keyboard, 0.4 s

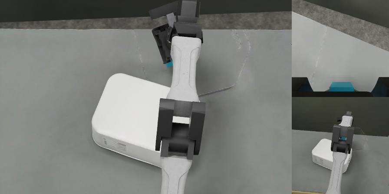R 73 1007 633, -24 84 49, 91 2 42, 37. Camera 1063, 0 89 45, 100 0 0

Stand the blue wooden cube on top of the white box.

> a23 r56 s63 i1 x37
